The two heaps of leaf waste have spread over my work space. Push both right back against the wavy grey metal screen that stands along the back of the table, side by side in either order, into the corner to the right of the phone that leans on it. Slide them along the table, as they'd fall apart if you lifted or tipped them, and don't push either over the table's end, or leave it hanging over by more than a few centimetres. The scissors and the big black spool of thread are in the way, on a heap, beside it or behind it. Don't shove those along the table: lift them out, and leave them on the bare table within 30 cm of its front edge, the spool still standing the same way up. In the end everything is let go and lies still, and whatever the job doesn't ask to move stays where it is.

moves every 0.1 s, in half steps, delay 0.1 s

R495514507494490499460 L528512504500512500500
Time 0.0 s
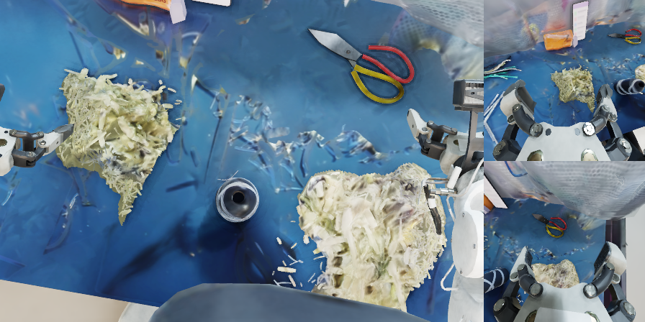C580 R578710309501559581600503496121e573704187 L430702310536555576590499457120e417693189

R487526513490480499460 L555526505500522500500
R491526515490480497460 L557530507500524500500
R491528515490480497460 L558530501500524500500
R489530515488478497460 L562532497500526500500
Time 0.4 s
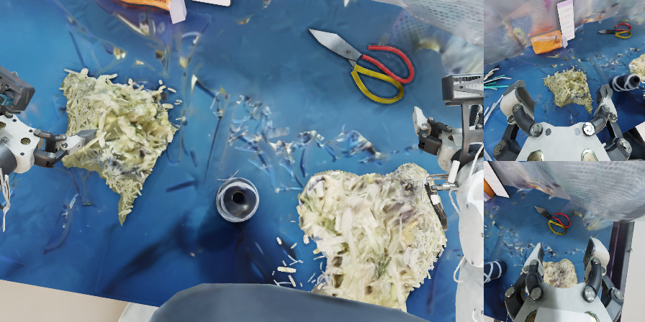C580 R575714311492564577600502508071e576703191 L440706311546555570584500445120e416693191

R491530515490480497460 L562532495500524500500
R491528517490480495476 L559532489500524500500
R487532517490478495489 L562532478500526500500e466488505
R489528517490480495500 L554530477498524500500e456484504
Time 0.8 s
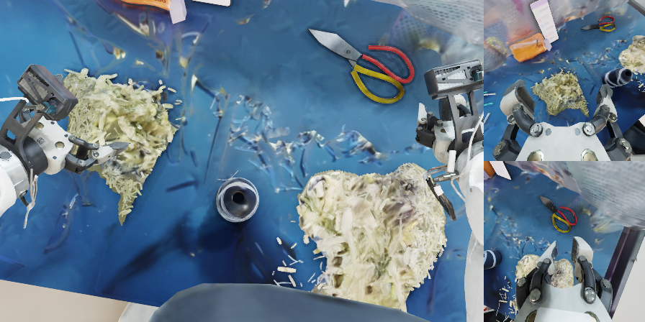C580 R573721314482570569597501524026e581702197 L452712309558554561573500431120e415693194

R489530515489480493500e533484533 L551536467498524502500
R487530517489478493500e535482535 L553534461498526500500
R491528515491478493500 L551532459498524500500e460480501
R491528517491480493500 L544530456500524500500e448474503
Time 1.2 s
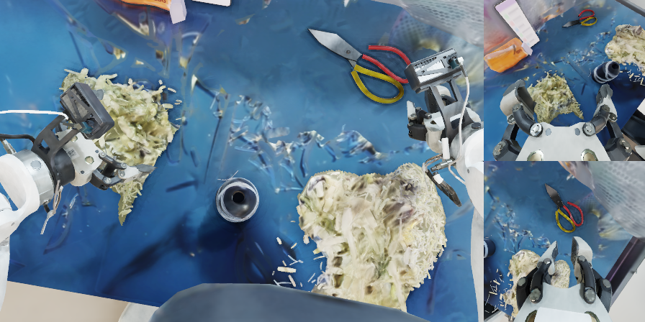C580 R570727317475576561592499538025e586699203 L463718303568554550559500420120e409691194

R489530517489478493500 L543534446498526502500
R489528517491480493500 L542532448498524500500
R491528517491480493500 L540526448498524500500e459476510
R487532515491478493500e518478541 L539528444498526500500e447470515
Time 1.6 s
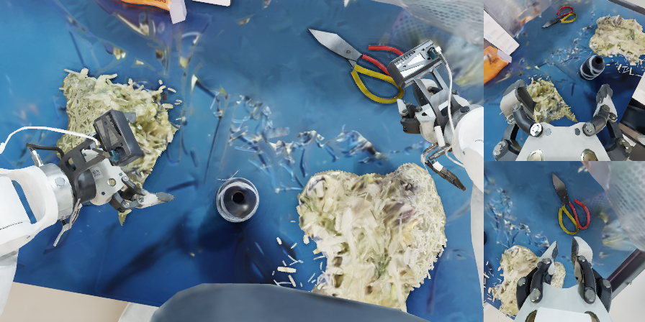C580 R568733320471581551585498552025e588697211 L472723293575554538545500411120e403688194

R489528517491480493500e518478541 L533530443498526502500
R493526515493480491500 L531526445498522500500
R493522515495482492500 L526520454500520500500e463478517
R491520513495486494500 L523518460500518500500e454472528
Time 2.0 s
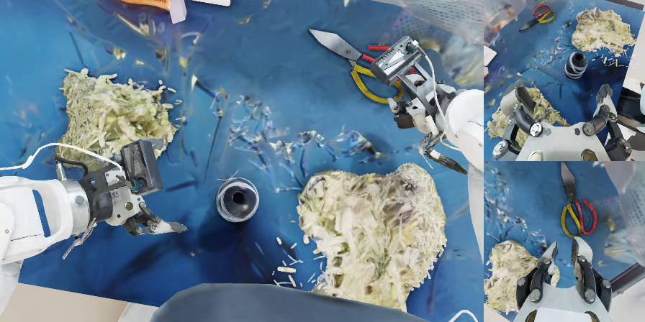C580 R565739323468585542576497565025e590693218 L479727283581553525529500404120e396684196

R493516511495490494500 L515518467498514504500
R493510509496492496500 L514512475498510502500
R493512509498490496500e510484521 L507506487e470478525
R493514509497488494500e512482521 L502502496e462472529
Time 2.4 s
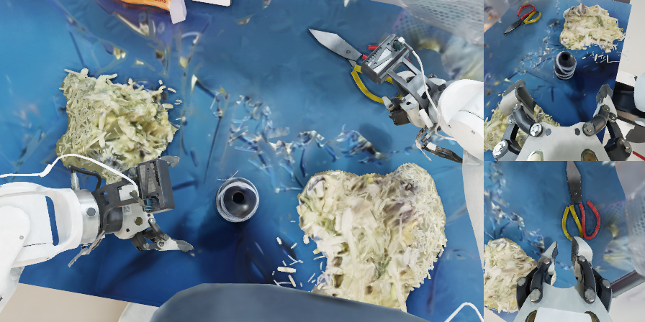C580 R564742324468587537571496570025e590692223 L482730277582554518521500402120e391681200

R499514506497490494500 L498504498
R499510506498492496500
R497510506498492496500 Le481484518
R495508507498492496500 Le478480522
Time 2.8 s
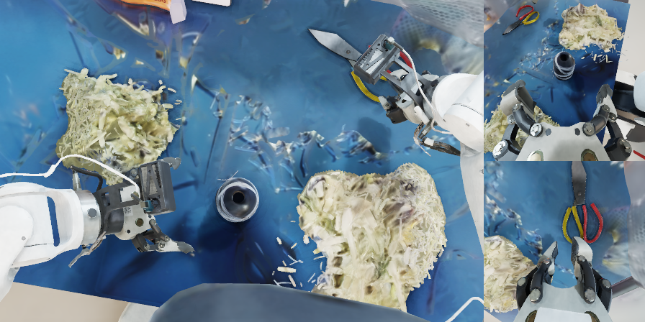C580 R563745325468589534566495575025e591690226 L482730277582555517520500402120e387678203

R495508507498492496500e508484519
R497506506498494498500e513482515
R502502504
Le487488513
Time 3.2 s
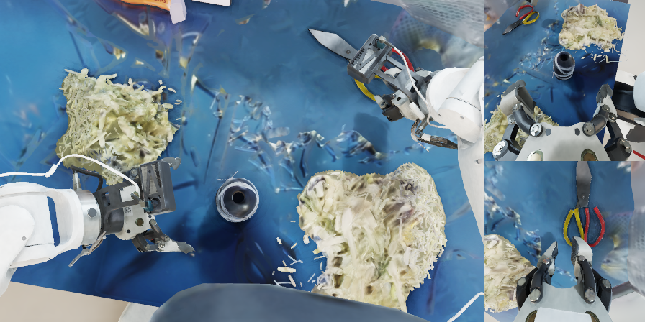C580 R562746326468590530562495578025e592687229 L482730277582555517520500402120e384676205

Le489488511
hold
hold
hold
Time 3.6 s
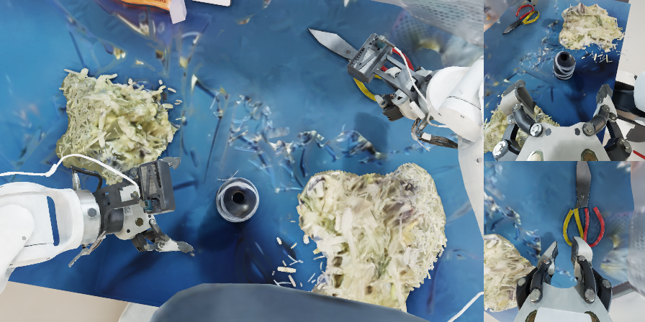C580 R562746326468590530562495578025e592687229 L482730277582555517520500402120e384675206

L520520504
L543540510
L551546512
L549546512
L545542510
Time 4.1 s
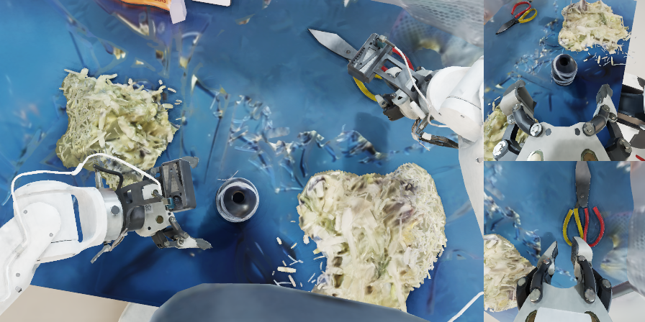C580 R562746326469590530562495578025e592687229 L490737278582555517520500402120e389681209

L541534508e526524524
L529524508e516514521
L520520504
L518518504
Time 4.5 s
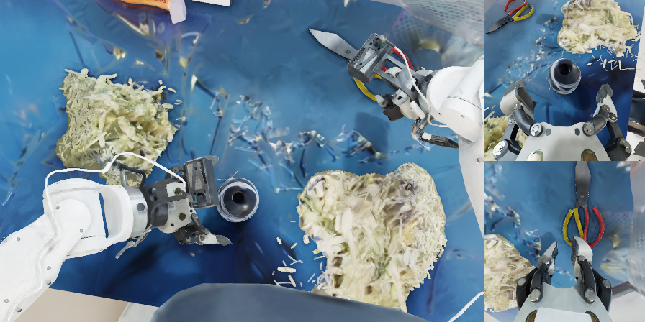C580 R562746326469590530562495578025e592687229 L496743280582555517520500402120e394686212

L518516504
L514514505
L512510503
L508508501
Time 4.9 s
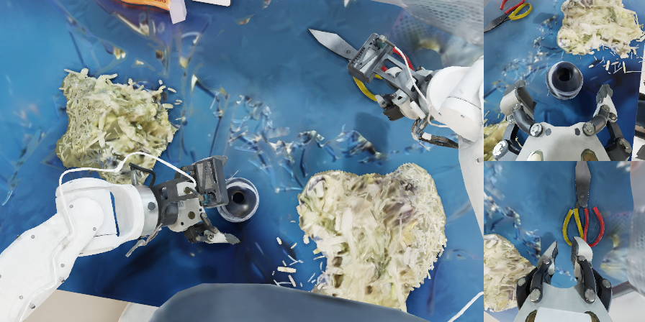C580 R562746326469590530562495578025e592687229 L500747280582555517520500402120e398688213

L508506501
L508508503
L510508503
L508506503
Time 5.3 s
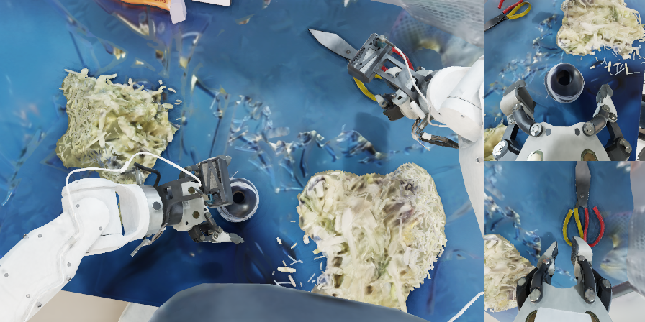C580 R562746326469590530562495578025e592687229 L501749281582555517520500402120e399689214

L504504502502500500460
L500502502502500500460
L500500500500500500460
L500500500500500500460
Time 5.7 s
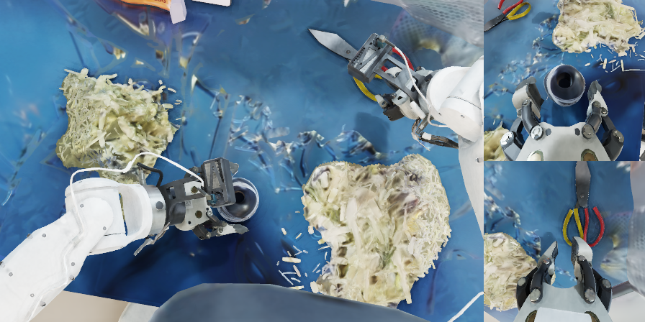C580 R562746326469590530562495578025e592687229 L502749281582554517520500402091e400690214

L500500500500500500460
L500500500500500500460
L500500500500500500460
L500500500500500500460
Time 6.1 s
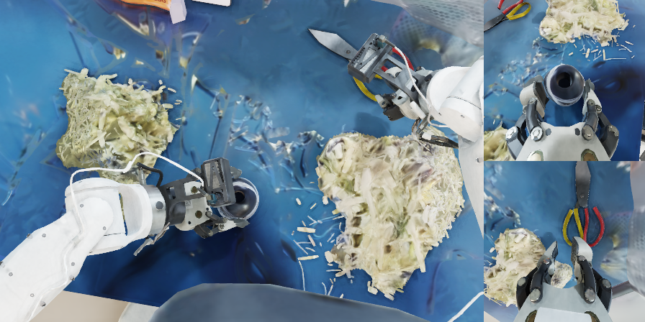C580 R562746326469590530562495578025e592687229 L502749281582554517520500402069e400690214

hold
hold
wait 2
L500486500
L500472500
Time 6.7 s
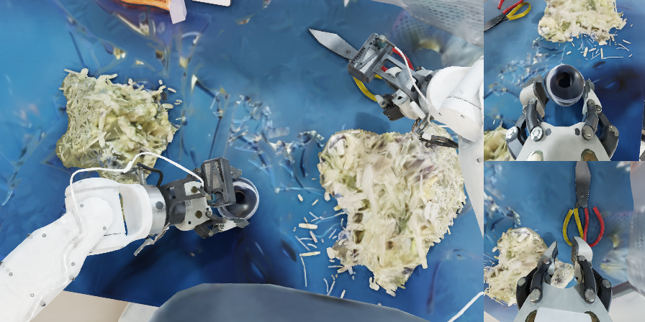C580 R562746326469590530562495578025e592687229 L502749281582555517520500402069e399690214

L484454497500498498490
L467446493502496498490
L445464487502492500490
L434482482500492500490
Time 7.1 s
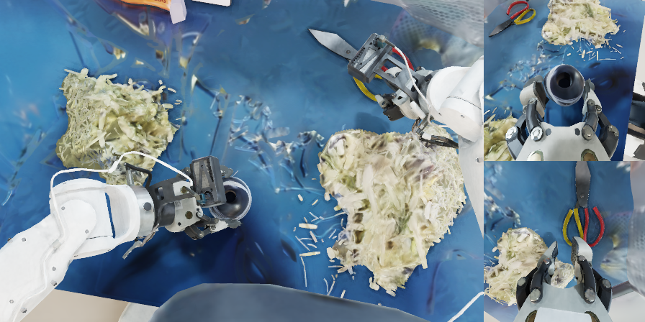C580 R562746326469590530562495578025e592687229 L499742280582554518522500402069e396687212

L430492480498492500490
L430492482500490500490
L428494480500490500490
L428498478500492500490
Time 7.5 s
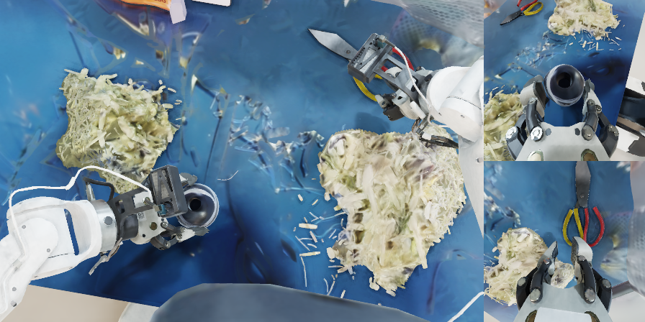C580 R562746326469590530562495578025e592687229 L483739277581554524529500404069e386677205

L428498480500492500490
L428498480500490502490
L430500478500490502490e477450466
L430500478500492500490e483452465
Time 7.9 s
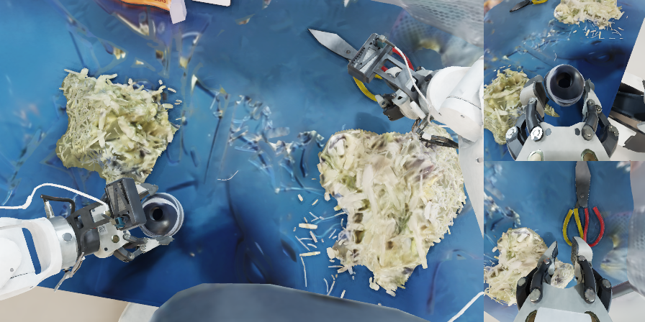C580 R562746326469590530562495578025e592687229 L469739273579554530535500406069e379666199

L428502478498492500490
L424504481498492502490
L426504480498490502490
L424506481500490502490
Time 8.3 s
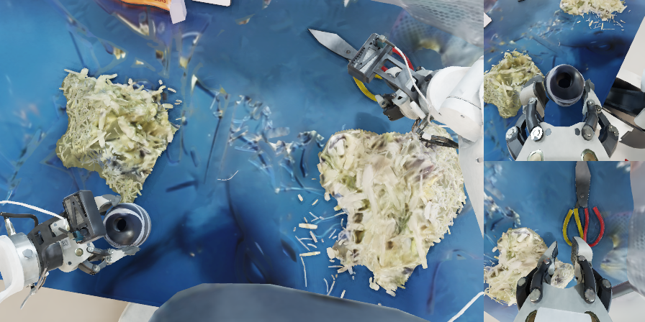C580 R562746326469590530562495578025e592687229 L455739270577554534541500409069e376657193

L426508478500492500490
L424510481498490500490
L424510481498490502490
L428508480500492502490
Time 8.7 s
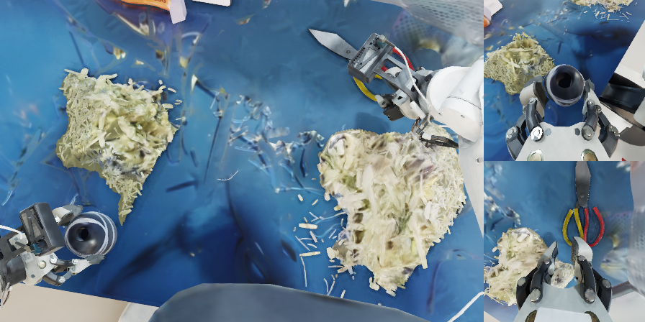C580 R562746326469590530562495578025e592687229 L441740266575554539547500412069e374650189

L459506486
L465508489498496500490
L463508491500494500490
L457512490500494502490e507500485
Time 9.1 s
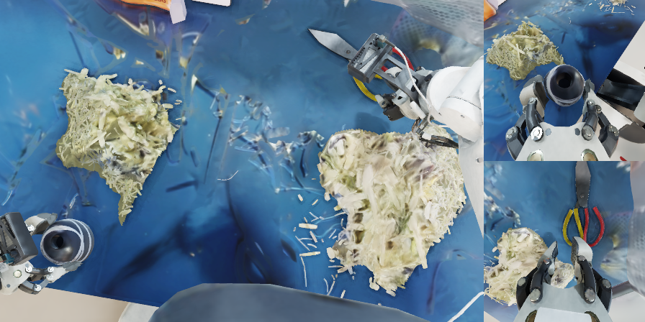C580 R562746326469590530562495578025e592687229 L432741263573554542550500413069e375647187

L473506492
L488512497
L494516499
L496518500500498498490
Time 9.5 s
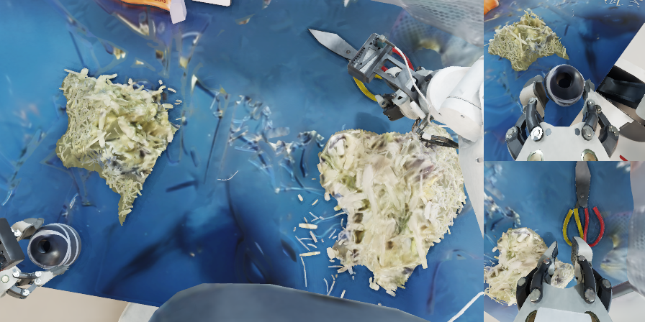C580 R562746326469590530562495578025e592687229 L427744262572555543552500414069e375647186

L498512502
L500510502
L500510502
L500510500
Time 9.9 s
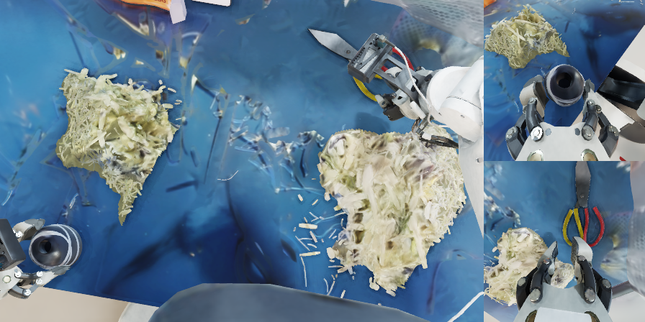C580 R562746326469590530562495578025e592687229 L427747262572554544552500415069e376649186

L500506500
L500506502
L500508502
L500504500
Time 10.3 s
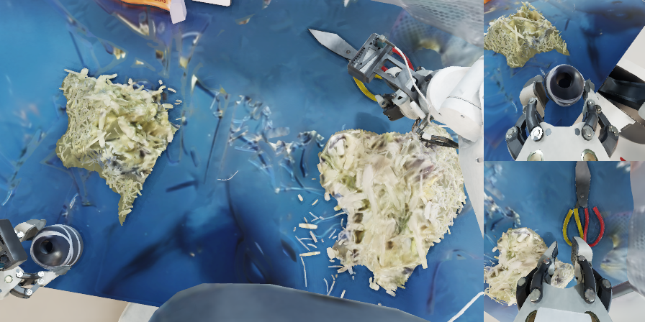C580 R562746326469590530562495578025e592687229 L427749262572554544552500415069e376651187

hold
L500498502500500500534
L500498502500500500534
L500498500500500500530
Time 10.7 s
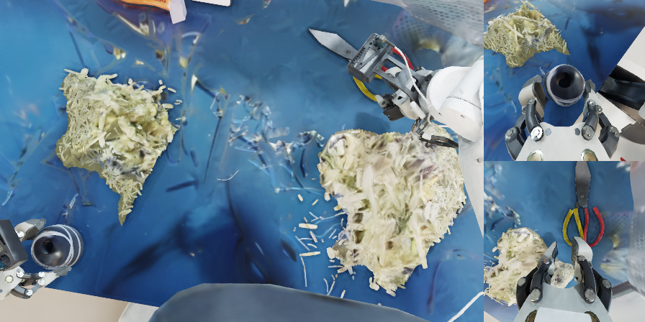C580 R562746326469590530562495578025e592687229 L426749262572554544552500415082e376651187

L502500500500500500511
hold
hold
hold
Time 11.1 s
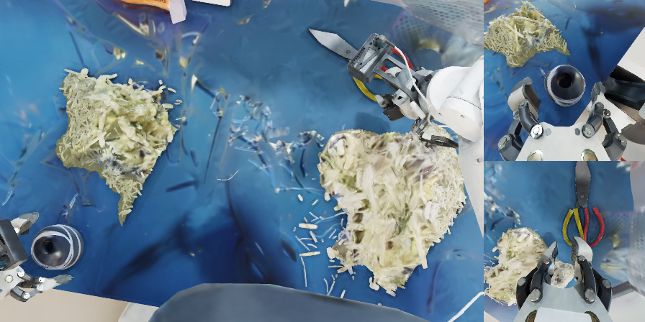C580 R562746326469590530562495578025e592687229 L427749262572554544552500415102e376651187

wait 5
R494516505 L481478490500500500519
R489532511 L462458477500500500519
R485536511 L453452472500500500513
R485532511 L465446487502502498500
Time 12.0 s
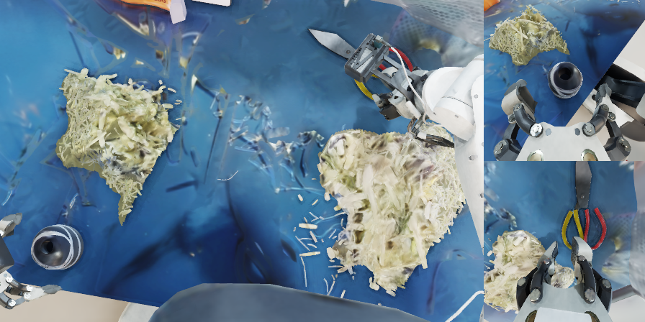C580 R561750328469590531562495578025e590687231 L422744260572554544553500415118e375646185

R485532511 L474436502504502496500
R487528507 L483440510505502493500e510482475
R490520505e501492512 L495454531503502494500e509506485
R492514505e505490510 L503464556506500495500
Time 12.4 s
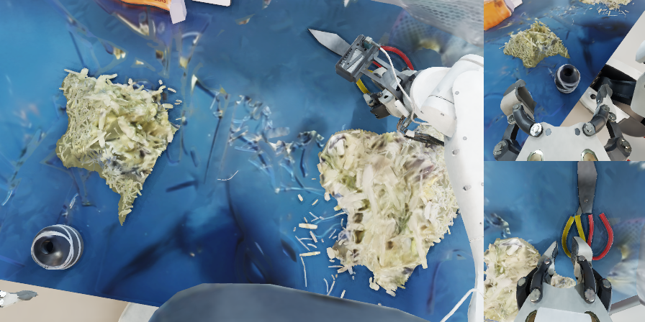C580 R559756330468590531562495578025e587687233 L418733260574550544551500414120e375640182

R499512506 L510462567508502495500
R498510504 L514474565504504500500
R494510505 L518484571
R494508505 L520486569500504502500
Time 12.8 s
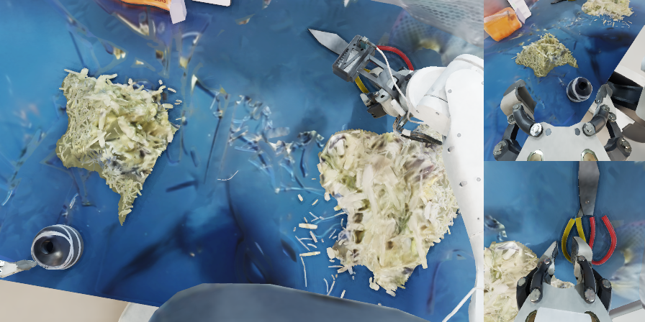C580 R558759331469590530562495578025e587685235 L420727272575548545551501414120e374642187

R496504502 L522496566497504508500e478498564
L520504571495504512500e476494574
L522506566495506512500
L520516565493504517500
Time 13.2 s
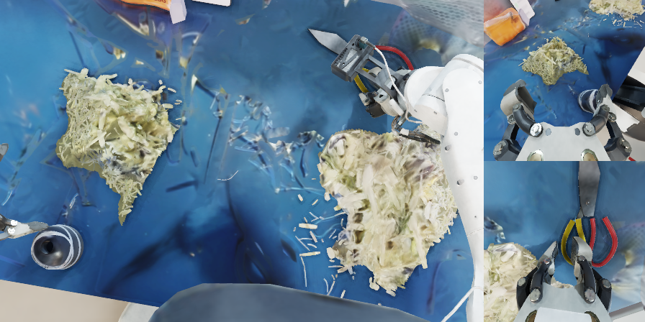C580 R558759331469590530562495578025e587685235 L424727286573554542549501413120e370643199

Re510492501 L518528565490504523500
Re512492503 L517526555492504521500
R506502499 L512532545492504521500
L507540534490502523500
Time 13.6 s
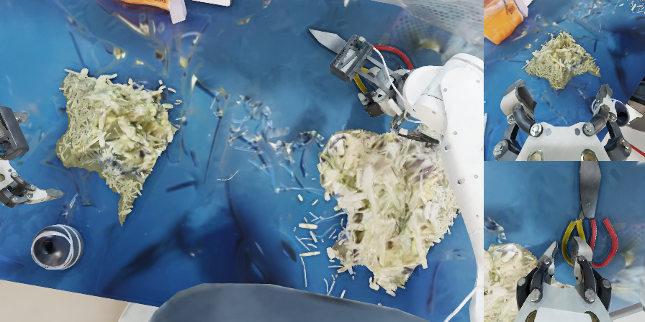C580 R558759331469590530562495578025e587684236 L428732298566566537547502412120e367641215

L502536528492502521500
L504518522497502512500
L504514518497500508500
L499520510497500510500
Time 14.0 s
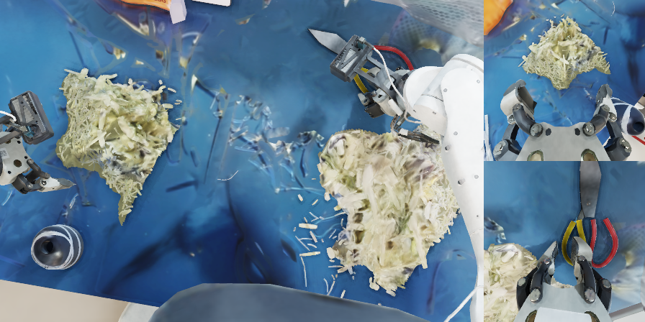C580 R558759331468590530562495578025e588684236 L428739302557575532546503411120e368643223

L501520508497500508500
L501516506497500506500
L499512506497500506500
L498512504499500506500
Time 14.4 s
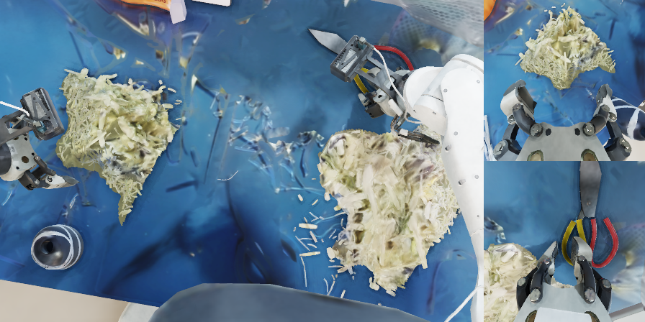C580 R558760331469590530562495578025e588684236 L429742303553579530546503411120e370649223

Re510492501 L499512506499500506500
Re510492501 L496514504499500506500
L496512504499500506500
L496508502
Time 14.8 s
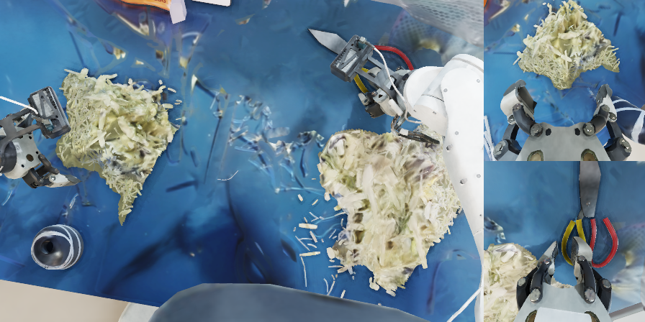C580 R558759331469590531562495578025e589683236 L429745303550582529545504411120e371652223

hold
R496500498
hold
hold
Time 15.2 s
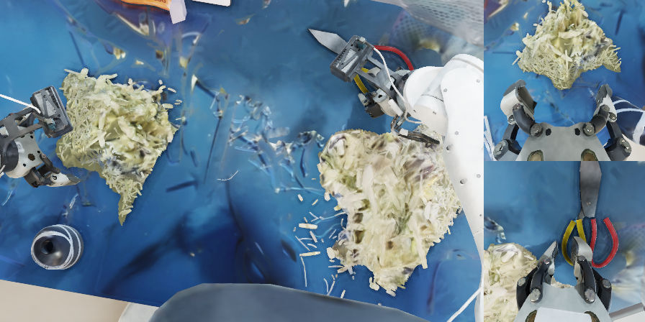C580 R558759331468590530562495578025e589683236 L429745303549582528545504411120e371653223

hold
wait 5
R500504500
R498510502
R500508502500502498476
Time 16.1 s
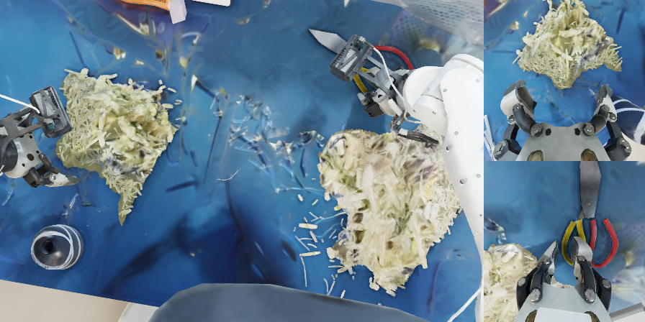C580 R557760331468590531562495578025e589683236 L428745303549583528545504411120e371653223

R498504500500500498476
R498502498500500500487
R498502498500500500489
R498500498500500500489
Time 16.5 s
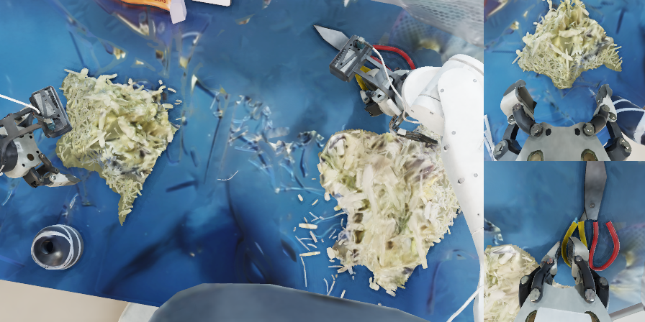C580 R558760331470590531562494578012e588683237 L428745303549583528545504411120e371653223

R498500498500500500489
R498490500
R500480500
R500458502
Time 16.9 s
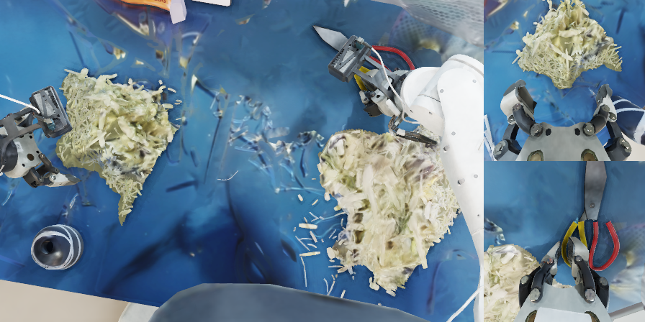C580 R557759331470590531562495578012e589683236 L428745303549583528545504411120e371653223

R500444502
R500460504
R500484504
hold
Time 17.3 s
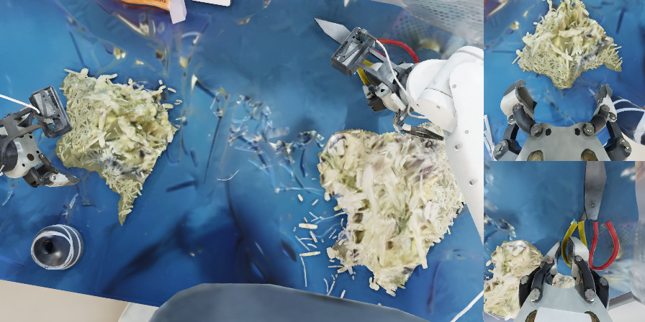C580 R557752331469590531562495578012e591683235 L428745303549583528545504411120e371653223

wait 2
R485484489500494500490
R472470478500490500490
R455472466500486502490
R448482454500486502490
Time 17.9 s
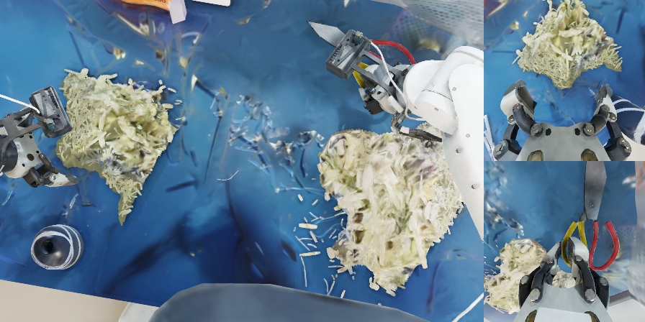C580 R555749329469590530560495580012e592683234 L428745303549583528545504411120e371653223

R443490449500486500490
R463496467500492500490
R465500465500490500490
R460500453500488500490
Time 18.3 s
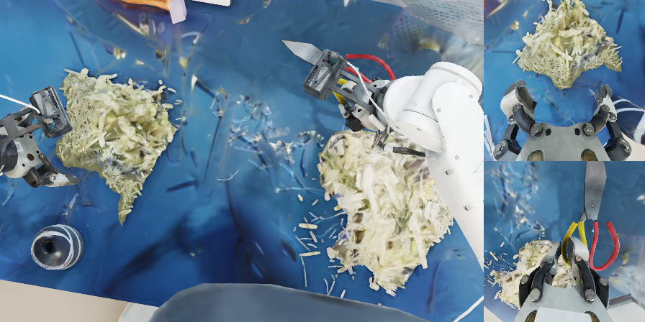C580 R545746321466590527553495585012e593685230 L428745303549583528545504411120e371653223

R445500443500486500490
R464500461500492500490
R466502461500490500490
R464502451500488500490
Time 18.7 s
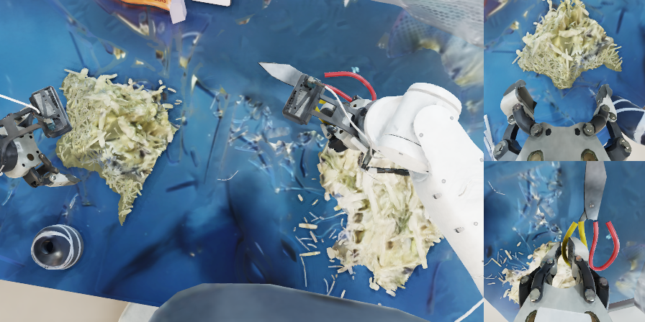C580 R537745312464590525546494588012e594687226 L428745303549583528545504411120e371653223

R450504438498486500490
R468504459498490500490
R468504459500490500490
R465504447500488500490
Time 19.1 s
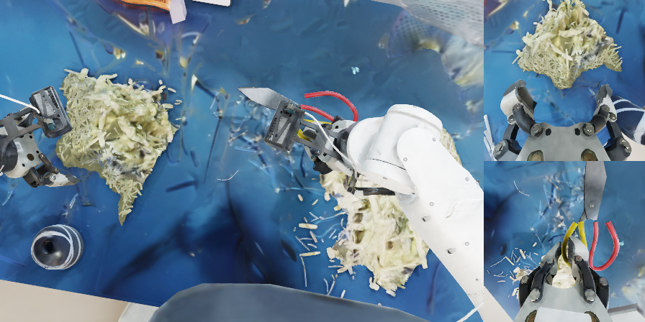C580 R530745303462590522539495592012e595689223 L428745303549583528545504411120e371653223

R454506434498486500490
R472504458500492500490
R470504458500490500490
R465504447500488500490
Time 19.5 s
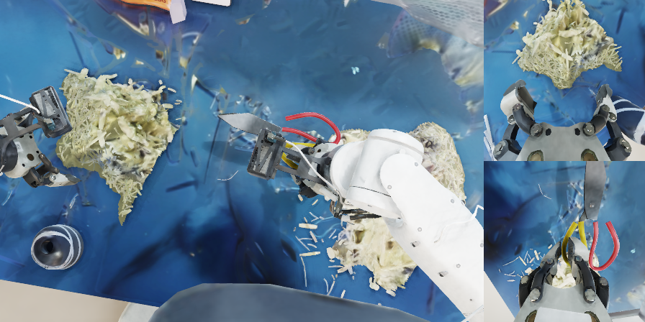C580 R523746294461590519533494594012e595690219 L428745303549583528545504411120e371653223

R456506432498486500490
R472506454500490500490
R472506456500490500490
R467506445500488500490e505500490
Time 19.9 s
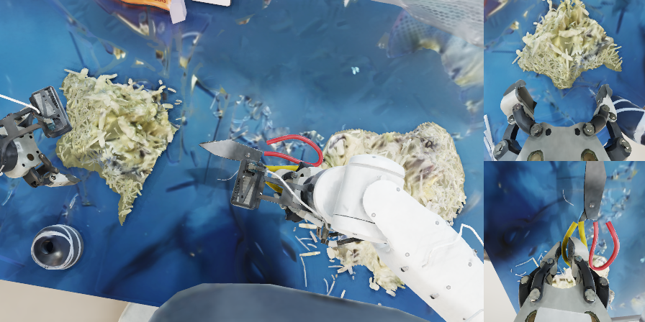C580 R516746284459590516525494597012e595691216 L428745303549583528545504411120e371653223

R458508431498486500490e505502488
R474506456500490500490
R474506456500490500490
R469506444500488500490
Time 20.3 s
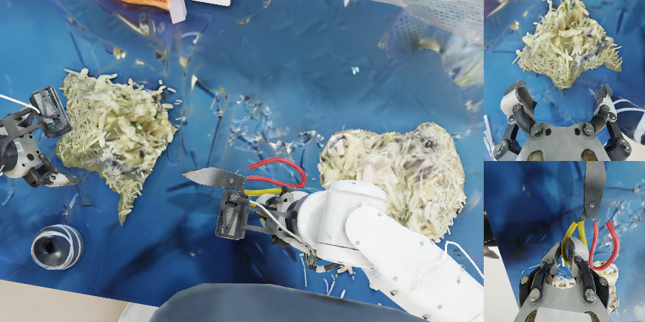C580 R511747275458590513519495598012e596692214 L428745303549583528545504411120e371653223

R459508427498486500490
R472506452498492500490
R472508454498490502490
R469510446500488502490
